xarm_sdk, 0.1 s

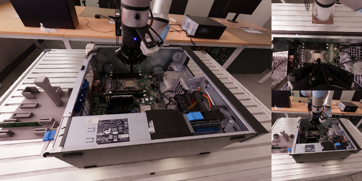R 319 -32 118, -7 0 -100, -1 100 0, 1. Camera 689 -77 389, -67 13 -73, 12 99 7
arm.set_servo_cartesian([318.8, -32.1, 117.9, -179.8, -3.9, -179.7])
arm.set_gripper_position(5)

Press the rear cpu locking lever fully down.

arm.set_servo_cartesian([341.4, -35.9, 169.0, -179.8, -0.3, -179.7])
arm.set_gripper_position(403)
